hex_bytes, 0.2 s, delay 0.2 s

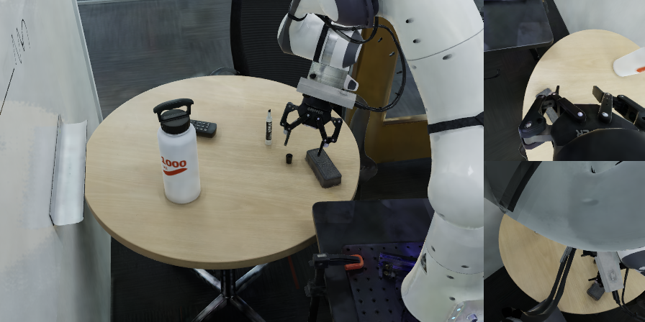R 139 900 1046, -29 86 -41, -94 -20 26, 80. Camera 1010, -1 67 75, 100 1 0

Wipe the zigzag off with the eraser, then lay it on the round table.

7BC72E7ED96B7BA67B150
